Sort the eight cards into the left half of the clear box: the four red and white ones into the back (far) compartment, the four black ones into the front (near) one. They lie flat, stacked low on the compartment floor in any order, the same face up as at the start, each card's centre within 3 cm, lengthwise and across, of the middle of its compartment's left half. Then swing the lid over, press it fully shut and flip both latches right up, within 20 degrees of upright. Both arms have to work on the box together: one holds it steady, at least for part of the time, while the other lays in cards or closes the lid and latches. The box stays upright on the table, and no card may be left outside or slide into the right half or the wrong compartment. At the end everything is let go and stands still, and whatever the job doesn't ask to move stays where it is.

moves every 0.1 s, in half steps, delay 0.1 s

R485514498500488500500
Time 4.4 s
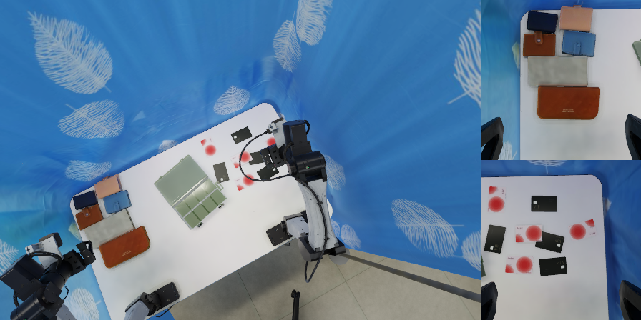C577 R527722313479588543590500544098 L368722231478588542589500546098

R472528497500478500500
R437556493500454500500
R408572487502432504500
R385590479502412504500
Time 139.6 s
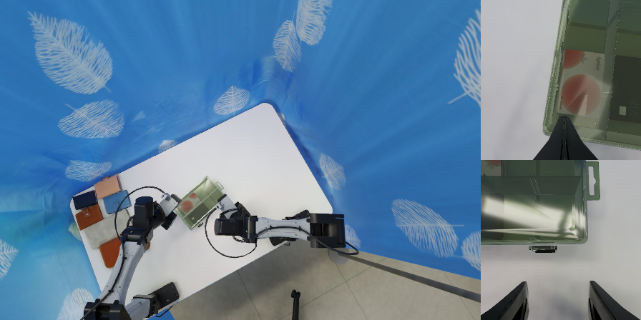C577 R484786264466586539575500566049 L430781267535584542577500437000

L501500498498500499506
hold
R497514494512498512500 L501516498
R494530490523496523500 L504532498
R498546492538498530500 L504548498
R501554503548504533500 L504562486
R501544526540510519500 L503568476493500500500
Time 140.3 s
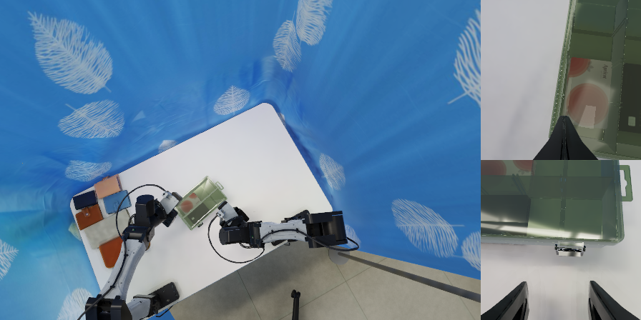C577 R478791259447573543569507572049 L431783270535582545577501437000

R507534548528514500500 L501564475493498500500
R502510543518512497500 L500546477493498500500
R503504530512508495500 L497540473488498500500
R507502520508506495500 L497540470487500502500
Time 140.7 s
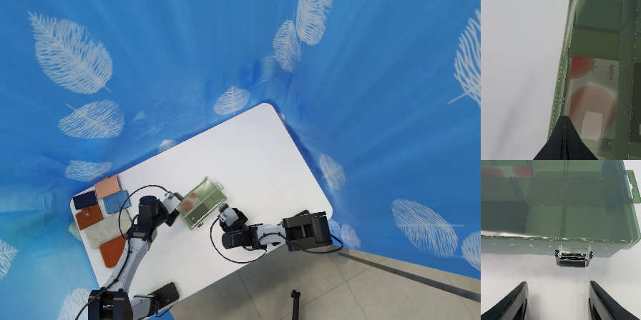C577 R477795262443564552570504571049 L431787271536581547578502437000

R507502520508506495500 L497538470487500502500
R508504518506506497500 L497538470487500502500
R506502517505506496500 L497538470487500502500
R506502513505506496500 L497538470487500502500
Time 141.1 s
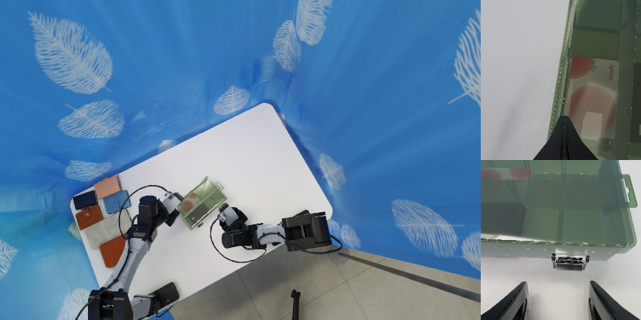C577 R477795263444563554570502571049 L431787271536581547578502437000

R504502509 L497538470487500502500
R501502505 L497538470487500502500
L497538470487500502500
L497538470487500502500
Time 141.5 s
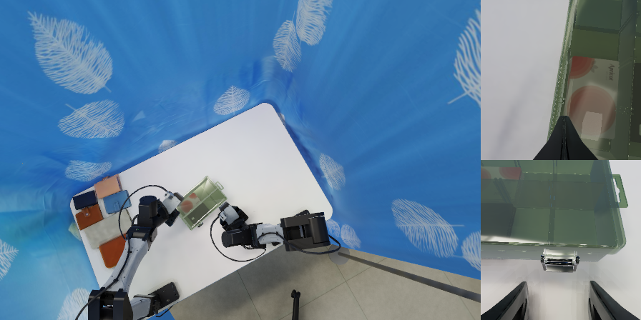C577 R478796264446563556572499570049 L431787271536581547578502437000

R497498498 L497538470487500502500
R497498498 L497538470487500502500
R495496497 L497538470487500502500
R495496497 L497538470487500502500
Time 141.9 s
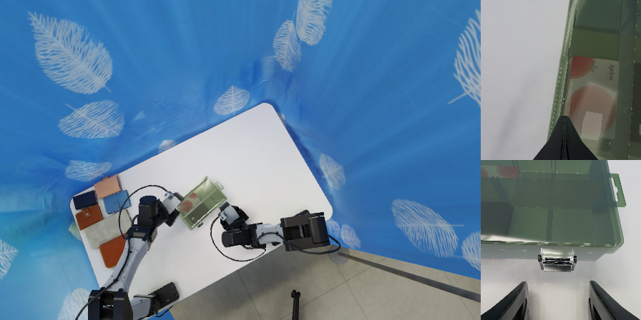C577 R479796265447563556572498569049 L431787271536581547578502437000

R494496499 L497538470487500502500
R494496499 L497538470487500502500
R495496497 L497538470487500502500
R497498498 L497538470487500502500
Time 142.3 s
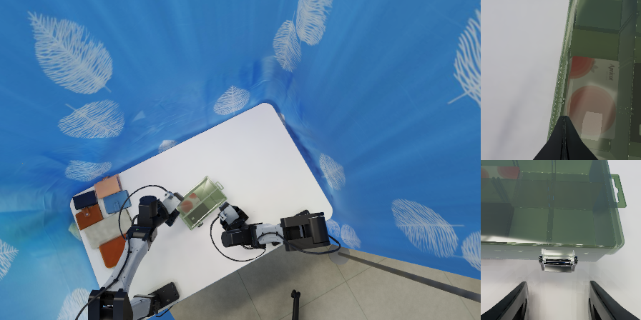C577 R478796264447563556572499569049 L431787271536581547578502437000

L497538470487500502500
L497538470487500502500
L497538470487500502500
R495500504 L497538470487500502500
R491500511499502502500 L497538470487500502500
R485500517 L497538470487500502500
R483500518500502500500 L497538470487500502500
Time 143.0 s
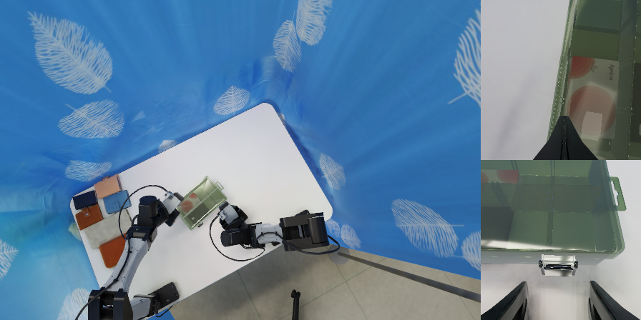C577 R478796266447563557573499568049 L431787271536581547578502437000

R483502513 L497538470487500502500
R484502511498500499500 L497538470487500502500
R489502507 L497538470487500502500
R492502502 L497538470487500502500
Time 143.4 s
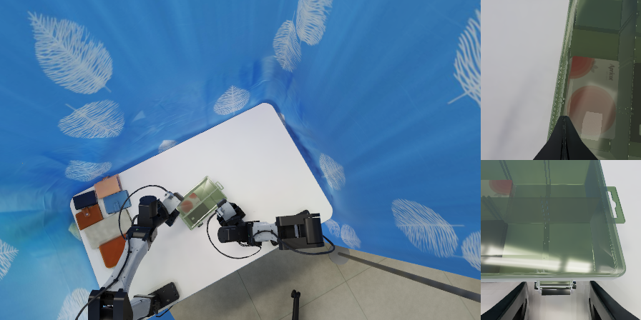C577 R476796268449562559575499566049 L431787271536581547578502437000

R494502499498496499495 L497538470487500502500
R494500499498496499495 L497538470487500502500
R494500499497496501490 L497538470487500502500
R494500499497498501490 L497538470487500502500
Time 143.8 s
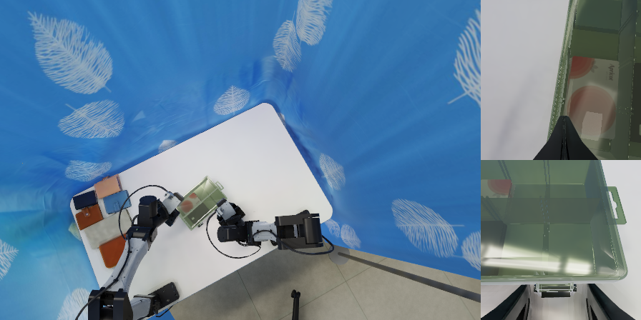C577 R476796269449563559575499566043 L431787271536581547578502437000

R494500499499498502490 L497538470487500502500
R496498500500498500490 L497538470487500502500
R497500501500498500490 L497538470487500502500
R498500499500498500490 L497538470487500502500
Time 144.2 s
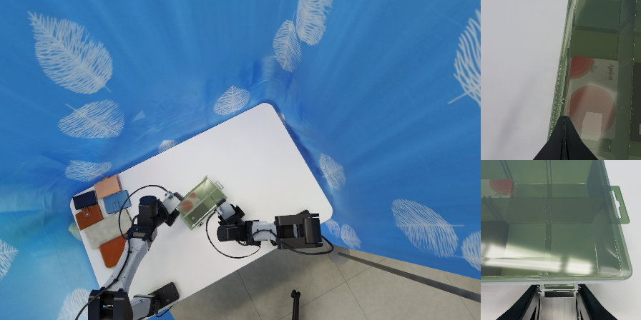C577 R475796269449563558574499567029 L431787271536581547578502437000

R498498496500498500490 L498538468487500502500
R498498496500498500495 L498538468487500502500
R498498496499498502495 L498538468487500502500
R497498498499498502495 L498538468486500501500
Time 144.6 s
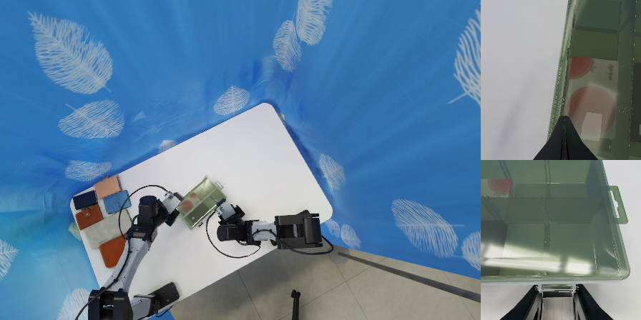C577 R475796269449563558574499567027 L431787271536581547578503437000

R498500496500498500505 L498538468486500501500
L498538468487500502500
L498538468487500502500
L498538468486500501500
L498538468486500501500
L497538470487500502500
L497538470487500502500
L498538468486500501500
L498538468486500501500
R499500495489500491500 L497538470487500502500
R498500492478500482500 L498538468487500502500
R497500485460498469500 L498538468486500501500
R498500480447498460500 L498538468486500501500
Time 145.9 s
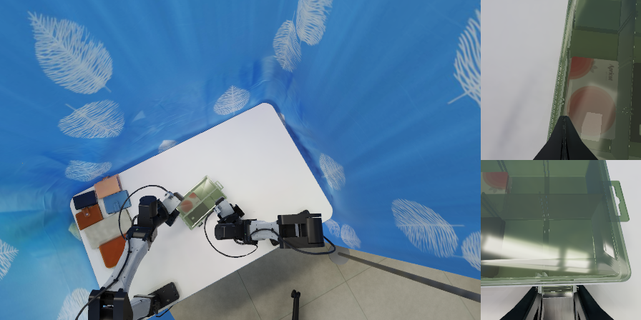C577 R475796269455571554575498566027 L431787271536581547578503437000

R501500479440496456500 L498538468486500501500
R503500479438496456500 L498538468487500502500
R505502480438496456500 L498538468486500501500
R505500480436498455500 L496538467486500501500
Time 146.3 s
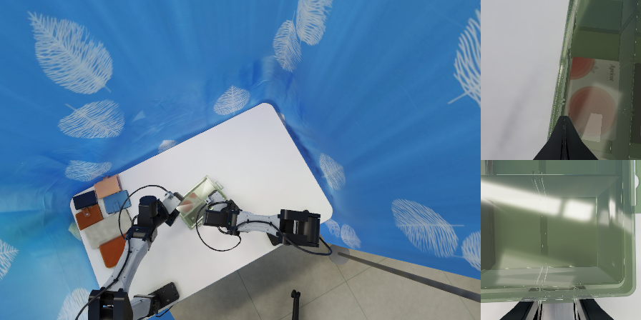C577 R476795267479593528575497566027 L431787271536580548578503437000

R502500480449498465500 L498538468486500501500
R504510481458498473500 L498538468486500501500
R506516482472498484500 L499538467486500501500
R504516486482500492500 L498536468486500501500
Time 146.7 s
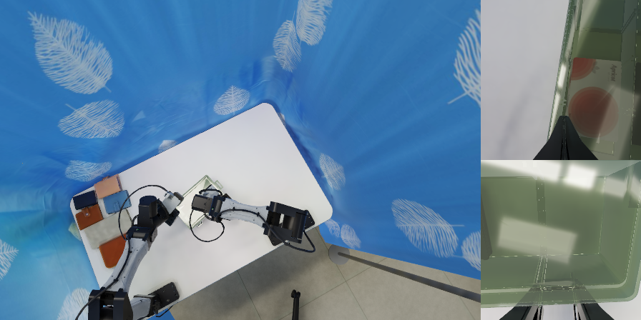C577 R477793266498600506575498566027 L431787272535580548578503437000

R500514488489500496523 L498536468486500501500
R499510490492502498523 L497536470487500502500
R501506494494502499514 L496536472487500502500
R504506498 L494536471486500504500
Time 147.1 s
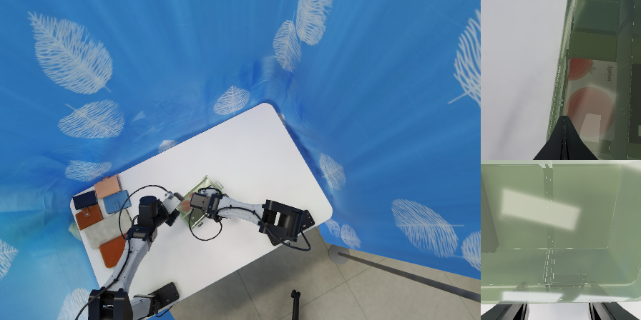C577 R477794265500600500574500567049 L432787271536580548577502437000

R505504499 L494536471486500504500
R504504500 L496536472486500504500
R504502500 L496536472486500504500
R504502500 L494536471486500504500
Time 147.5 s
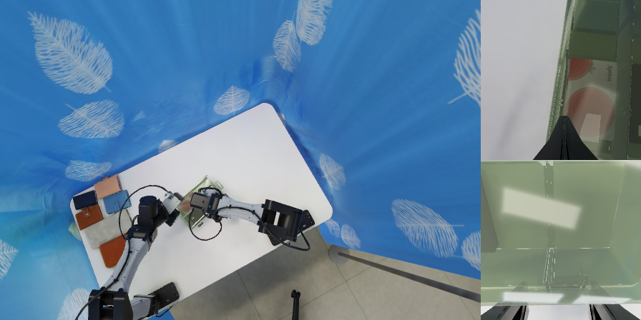C577 R477795264500600499574501567049 L432787271536580548577502437000

R515498490510500506500 L494536471486500504500
R524494479518500513500 L496536472486500504500
R531488479531478507520 L494536471486500504500
R532482482540456496520 L494536471486500504500
R523486497551430484510 L496536472486500504500
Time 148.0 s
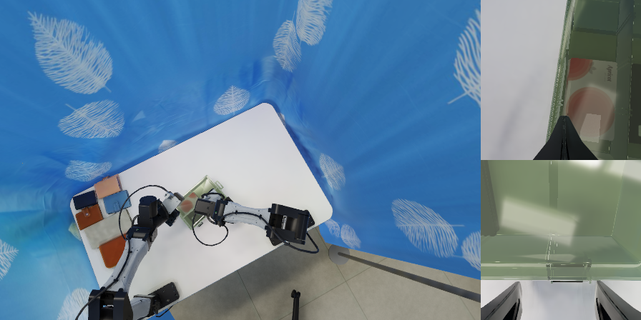C577 R479794261495600506571499571064 L432787271536580548577502437000

R520488509559410475500 L496536472486500504500
R518486517568396475500 L496536472486500504500
R518486520575390479500 L494536471486500504500
R516482524579390488500 L494536471486500504500
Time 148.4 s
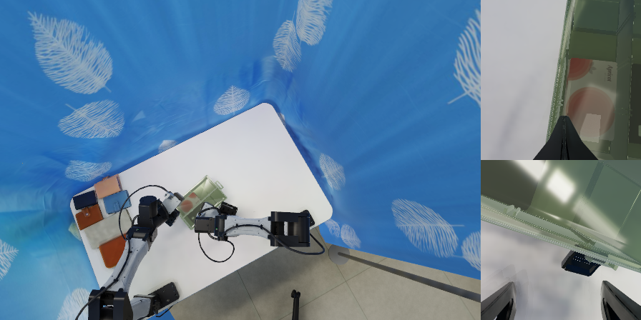C577 R479793260494595530533474591069 L432787271536580548577502437000

R514474524582390495500 L496536472486500504500
R515472525584390503500 L496536472486500504500
R519474523585392509500 L494536471486500504500
R526478520579400507500 L494536471486500504500
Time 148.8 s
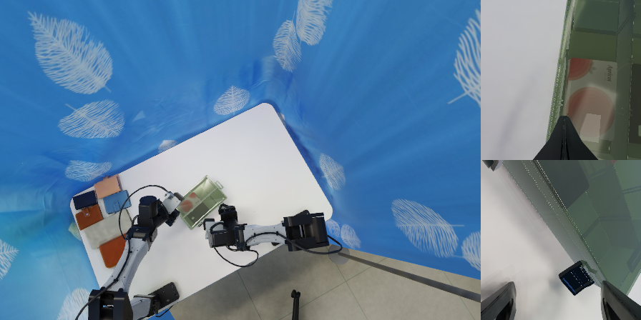C577 R476791262460577550490442581069 L432787271536580548577502437000

R530488513574410504500 L494536471486500504500
R522510513559430495500 L496536472486500504500
R517530515545448487500 L496536472486500504500
R502536520529464482500 L494536471486500504500
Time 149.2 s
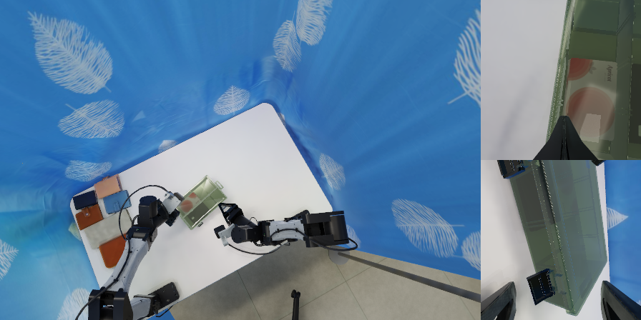C577 R476786264429551548476417551069 L432787271536580548577502437000

R493536524517476480500 L494536471486500504500
R488526521509484484500 L496536472486500504500
R481512517505486491500 L496536472486500504500
R480500507502490497500 L494536471486500504500
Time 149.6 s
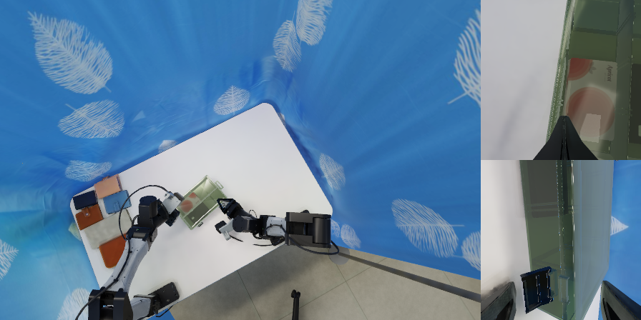C577 R475790270428551547466415541069 L432787271536580548577502437000

R489500498501492498500 L494536471486500504500
R494500494500494500500 L496536472486500504500
R498500496 L496536472486500504500
R498500496 L494536471486500504500
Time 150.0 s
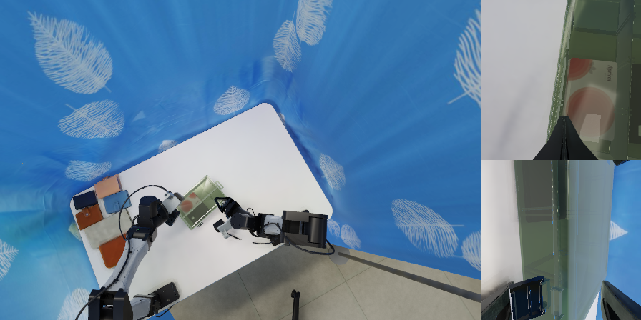C577 R473790271427552545464415539069 L432787271536580548577502437000

R500500496 L494536471486500504500
L494536471486500504500
L494536471486500504500
L496536472486500504500
R501494503 L494536471486500504500
R502488508 L494536471486500504500
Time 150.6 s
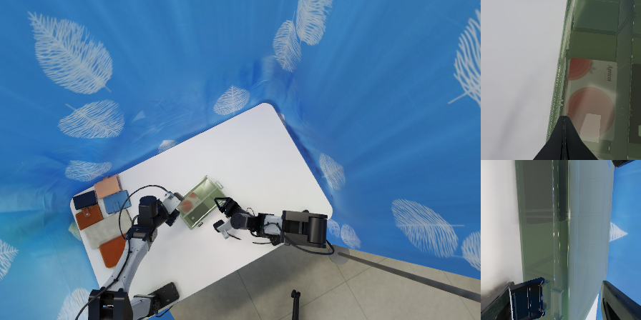C577 R473790271427552544464415539069 L432787271536580548577502437000

R502488508 L496536472486500504500
R499488506 L496536472486500504500
R498490503 L494536471486500504500
R500490504 L496536472486500504500
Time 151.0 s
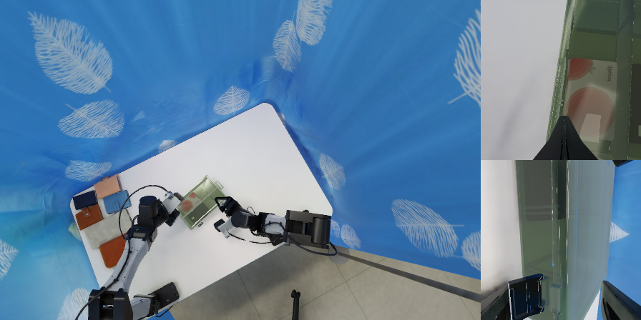C577 R473790271427553543463416540069 L432787271536580548577502437000

R499490506 L496536472486500504500
R499492506 L494536471486500504500
R498496503 L494536471486500504500
R498496503 L496536472486500504500
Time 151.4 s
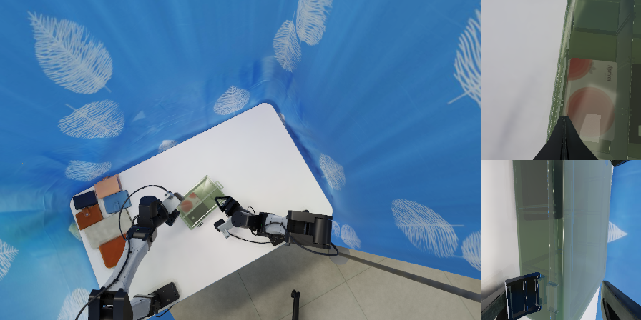C577 R473790271427552543463416539069 L432787271536580548577502437000

R499496502 L496536472486500504500
L494536471486500504500
R504490498 L494536471486500504500
R506482494 L496536472486500504500
R507472492 L496536472486500504500
R505466491 L494536471486500504500
R498464492 L496536472486500504500
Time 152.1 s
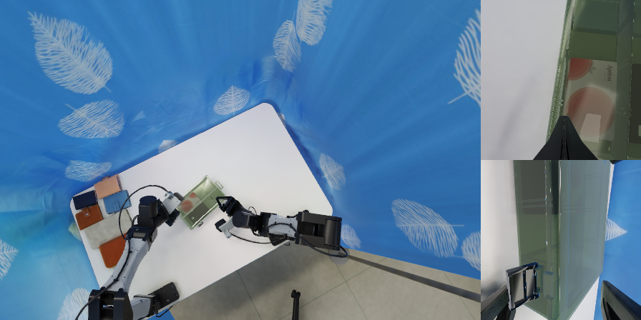C577 R475788271428554544462416539069 L432787271536580548577502437000

R493466496 L496536472486500504500
R491476499 L496536472486500504500
R492486498 L494536471486500504500
R495494497 L494536471486500504500
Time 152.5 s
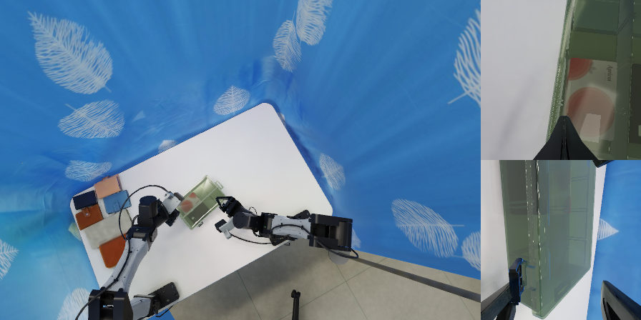C577 R475783271427552544463416539069 L432787271536580548577502437000

R495496497 L496536472486500504500
R495496497 L496536472486500504500
R495496497 L494536471486500504500
R495496497 L494536471486500504500
R495498497 L496536472486500504500
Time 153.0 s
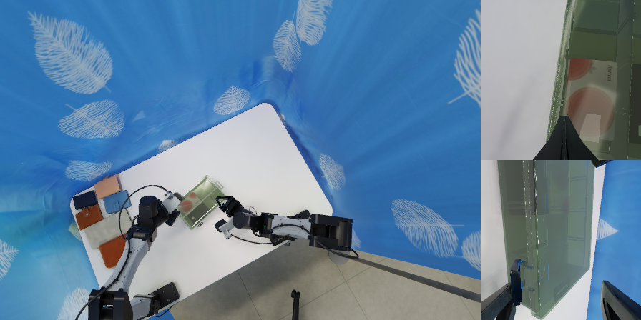C577 R475783271427552544463415539069 L432787271536580548577502437000

R498500496 L496536472486500504500
L494536471486500504500
L494536471486500504500
L494536471486500504500
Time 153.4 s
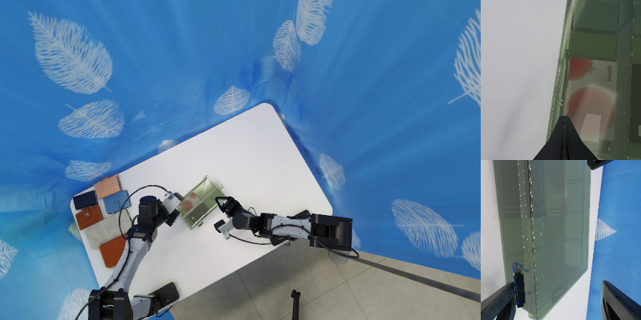C577 R474782270427551544464415539069 L432787271536580548577502437000

L496536472486500504500
L494536471486500504500
R492500509 L494536471486500504500
R484496519 L496536472486500504500
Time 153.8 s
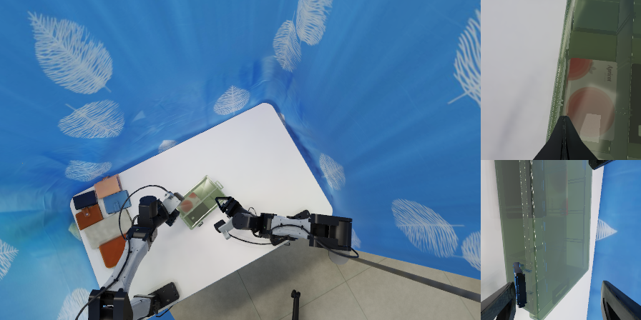C577 R474783270427552544464415539069 L432787271536580548577502437000

R486496515 L496536472486500504500
R491494511 L494536471486500504500
R493492508 L494536471486500504500
R495492509 L496536472486500504500
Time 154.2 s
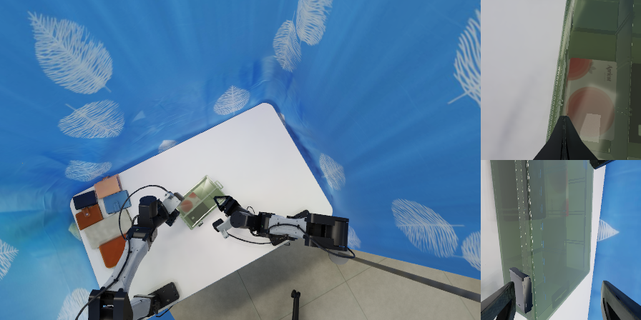C577 R473783271427553544463416540069 L432787271536580548577502437000

R495492509 L496536472486500504500
R495492509 L494536471486500504500
R496492507 L494536471486500504500
R497492505 L496536472486500504500
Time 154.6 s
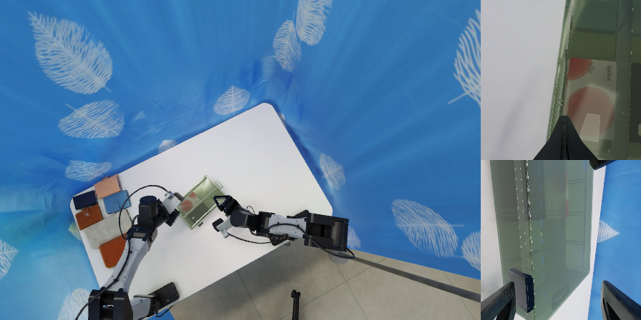C577 R472783272427553543463416540069 L431787271536580548577503437000

R498494503 L496536472486500504500
R499496502 L494536471486500504500
R499496502 L494536471486500504500
L496536472486500504500
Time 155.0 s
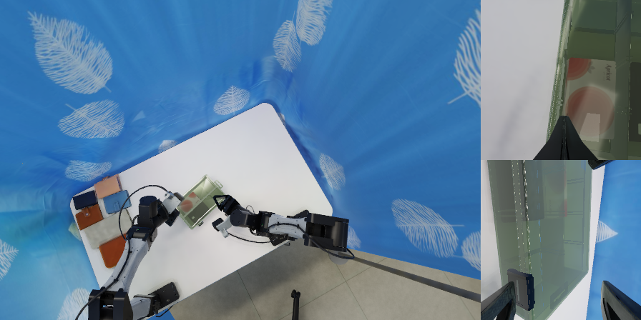C577 R472783272427553544463416539069 L431787271536580548578503437000

L496536472486500504500
L496536472486500504500
L496536472486500504500
L496536472486500504500
R505496480498502499500 L496536472486500504500
R511496458497504501500 L496536472486500504500
R507506448475530499495 L496536472486500504500
R505528452452554495495 L496536472486500504500
R496530463433578507490 L496536472486500504500
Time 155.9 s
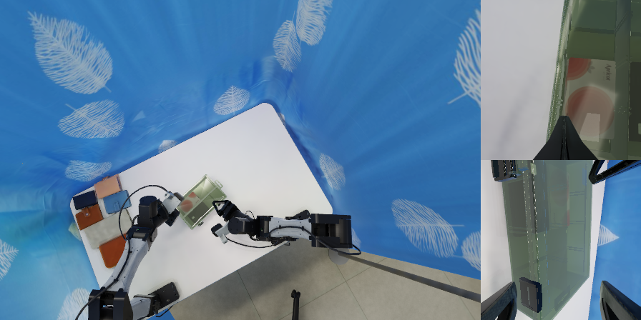C577 R472781267428554543462417541067 L431787271536580548578503437000

R490528466426590519490 L496536472486500504500
R489532463423592531490 L496536472486500504500
R489536459423590540493 L496536472486500504500
R492540458429584549500 L496536472487500502500
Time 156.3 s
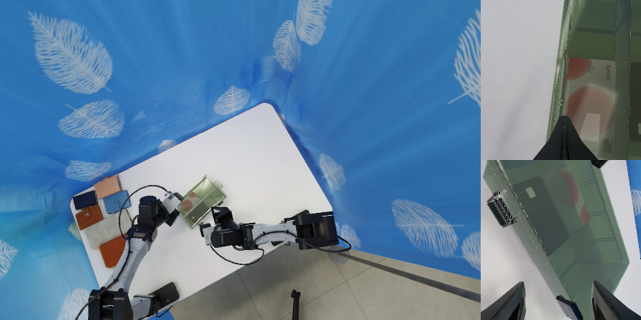C577 R467784259443569545491440579053 L431787271536580548578503437000

R496544456436580550500 L496536472486500504500
R495542458449574556500 L494536471486500504500
R492538458457572561500 L494536471486500504500
R496538463473568561500 L496536472486500504500
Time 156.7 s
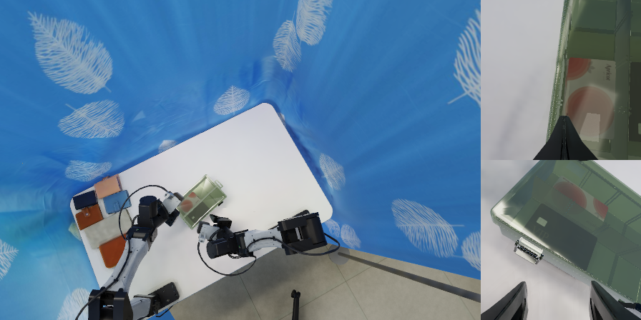C577 R462788251439566544534472590051 L431787271536580548578503437000

R503538472486566559500 L496536472486500504500
R503530488498556550500 L496536472486500504500
R501520503504548544500 L496536472486500504500
R498514522509534528500 L496536472486500504500
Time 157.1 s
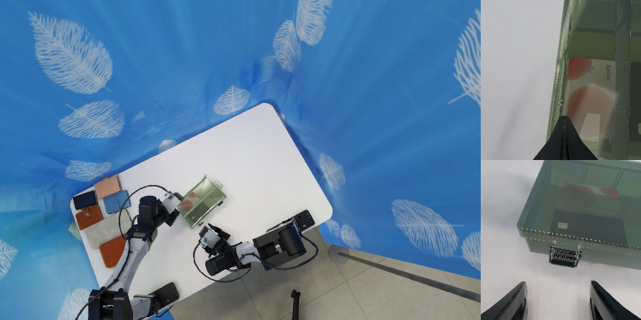C577 R458794244435553555563495578051 L431787271536580548578503437000

R500516532508520514500 L496536472486500504500
R509514528508512502500 L496536472487500502500
R519518523510506494500 L496536472486500504500
R523518516511504490500 L496536472486500504500
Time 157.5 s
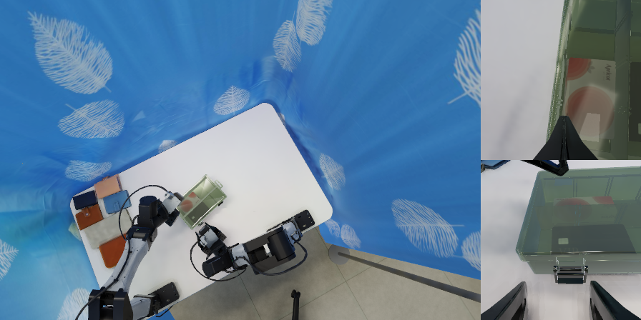C577 R454793246435545561570505571051 L431787271536580548578503437000

R524520514511504490500 L496536472486500504500
R524520514509502489500 L496536472486500504500
R524520514510502487500 L496536472486500504500
R522518513509502489500 L496536472486500504500
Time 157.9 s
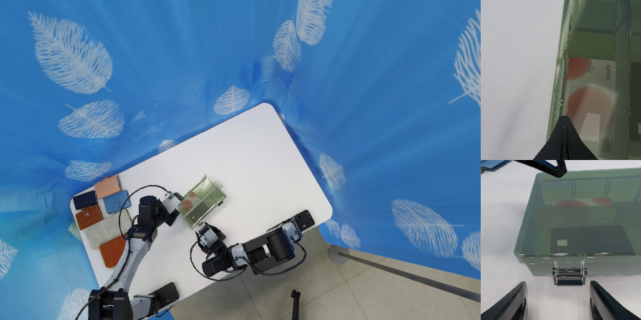C577 R454793246435544562571505571051 L431787271536580548578503437000

R521516512508502491500 L496536472486500504500
R517512507506502494500 L496536472486500504500
R513508505 L496536472486500504500
R508506502 L496536472486500504500
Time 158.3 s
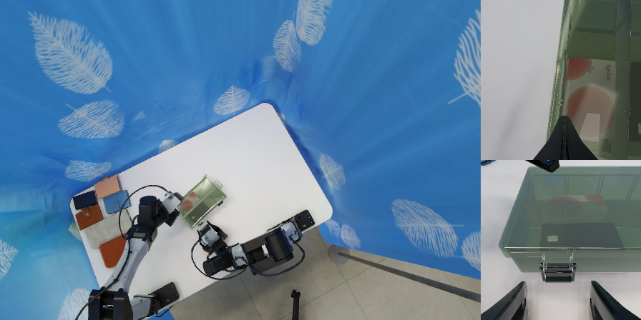C577 R456795247437544564571500570051 L431787271536580548578503437000

R504502500 L496536472487500502500
L496536472487500502500
L494536471486500504500
L495536469486500504500
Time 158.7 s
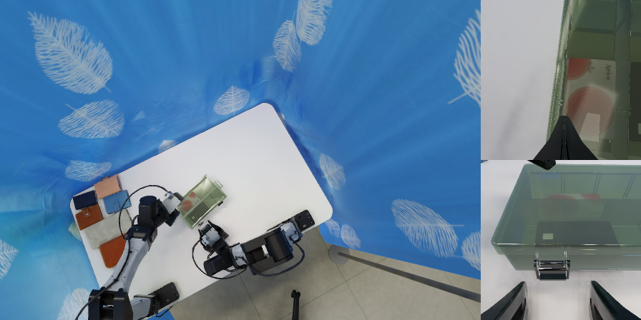C577 R457795248438544565572499570051 L431787271536580548578503437000

R491500504 L496536472486500504500
R482502510 L494536471486500504500
R476502514498502499500 L496536472486500504500
R470500515 L496536472486500504500
R470494503 L496536472486500504500
R473492495495498504500 L496536472486500504500
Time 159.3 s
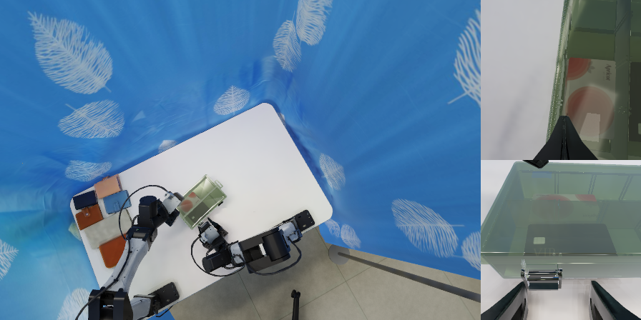C577 R456797251440544567573496568051 L431787271536580548578503437000

R476492490494498506495 L496536472486500504500
R477492491494498506495 L496536472486500504500
R477492491494498506490 L496536472486500504500
R478492494496498507490 L496536472487500502500
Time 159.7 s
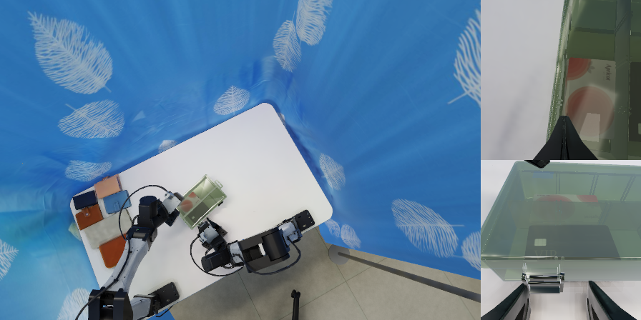C577 R456797251440545566573496569044 L431787271536580548578503437000

R481492496496500507490 L496536472487500502500
R489496498498500503490 L494536471486500504500
R495498497497500501490 L495536469486500504500
R497498498499500502490 L496536472486500504500
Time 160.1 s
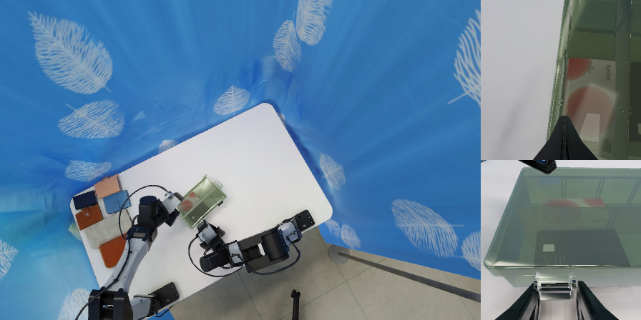C577 R454796250439544565572498569029 L431787271536580548578503437000

R497498501499500502490 L496536472486500504500
R497498501500500500495 L496536472486500504500
R497498501500500500495 L496536472486500504500
R497498501500500500495 L496536472486500504500
